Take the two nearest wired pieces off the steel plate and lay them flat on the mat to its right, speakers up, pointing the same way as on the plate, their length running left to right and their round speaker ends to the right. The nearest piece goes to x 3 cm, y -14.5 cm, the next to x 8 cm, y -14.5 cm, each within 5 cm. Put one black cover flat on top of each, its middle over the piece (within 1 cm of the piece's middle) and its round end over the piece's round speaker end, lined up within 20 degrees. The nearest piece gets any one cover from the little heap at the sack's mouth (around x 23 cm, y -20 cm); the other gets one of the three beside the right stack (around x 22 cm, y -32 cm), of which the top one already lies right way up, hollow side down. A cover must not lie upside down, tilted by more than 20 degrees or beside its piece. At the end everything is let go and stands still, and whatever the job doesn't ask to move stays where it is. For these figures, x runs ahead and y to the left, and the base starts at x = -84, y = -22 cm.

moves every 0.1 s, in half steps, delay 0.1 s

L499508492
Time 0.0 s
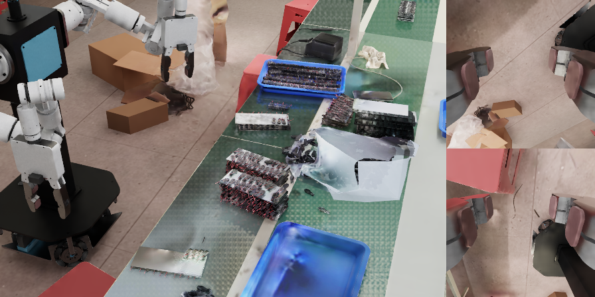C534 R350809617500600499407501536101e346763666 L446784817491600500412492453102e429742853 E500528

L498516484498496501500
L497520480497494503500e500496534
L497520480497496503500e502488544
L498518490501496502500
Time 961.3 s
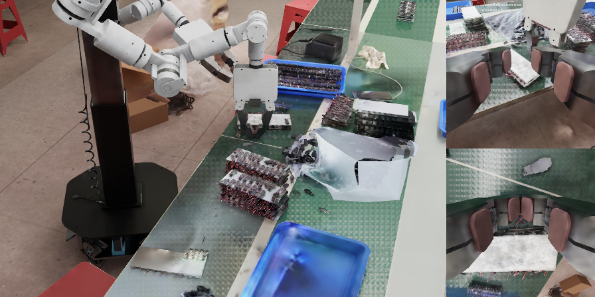C534 R526781689500600498401501510018e451701677 L508739730566546441432504426046e379726843 E500528

hold
hold
hold
hold
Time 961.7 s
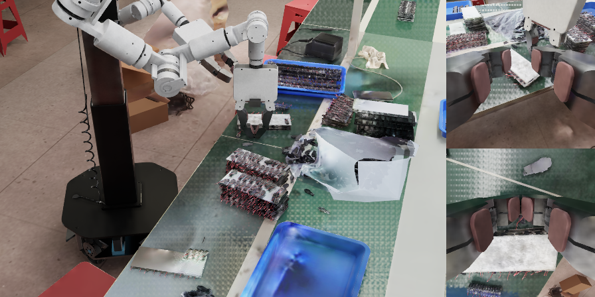C534 R526781689500600498401501510018e451701677 L508739730566546441432504426046e379726843 E500528

hold
hold
hold
hold
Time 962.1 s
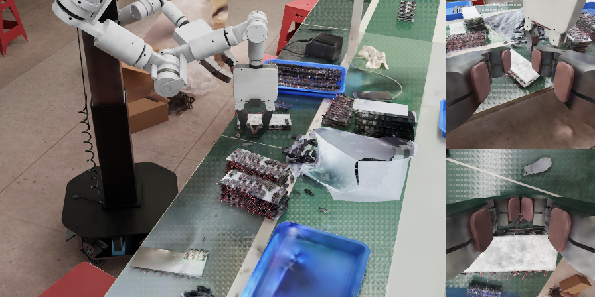C534 R526781689500600498401501510018e451701677 L508739730566546441432504426047e379726843 E500528

hold
hold
hold
hold
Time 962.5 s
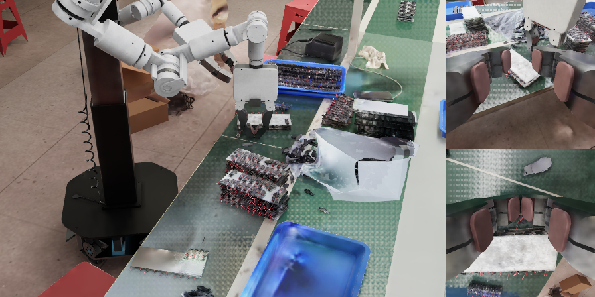C534 R526781689500600498401501510018e451701677 L508739730566546441432504426047e379726843 E500528

hold
hold
hold
hold
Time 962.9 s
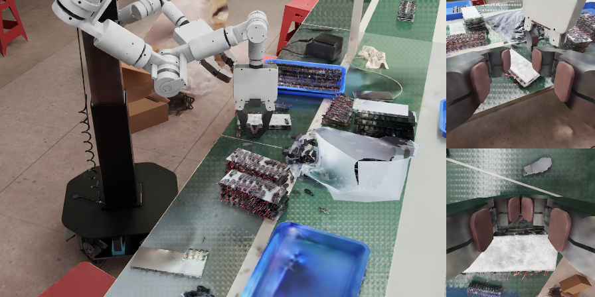C534 R526781689500600498401501510018e451701677 L508739730566546441432504426047e379726843 E500528

hold
hold
hold
hold
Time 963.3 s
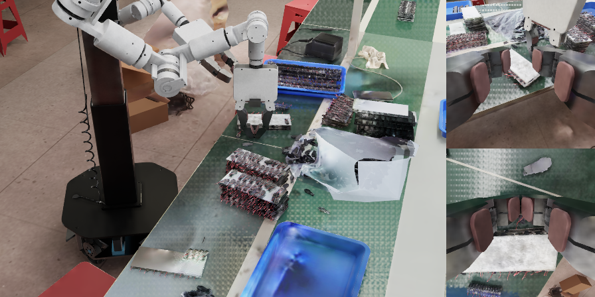C534 R526781689500600498401501510018e451701677 L508739730566546441432504426048e379726843 E500528

hold
hold
hold
hold
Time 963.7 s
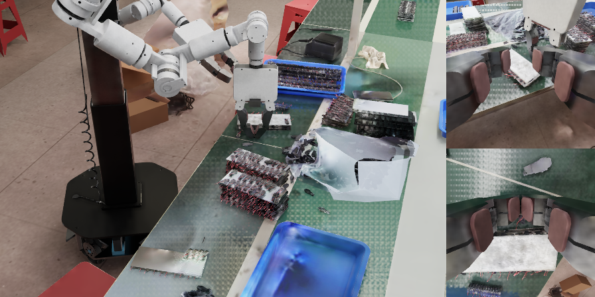C534 R526781689500600498401501510018e451701677 L508739730566546441432504426048e379726843 E500528

hold
hold
hold
hold
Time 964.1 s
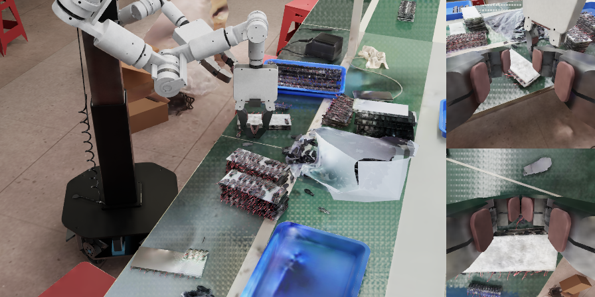C534 R526781689500600498401501510018e451701677 L508739730566546441432504426048e379726843 E500528

hold
hold
hold
hold
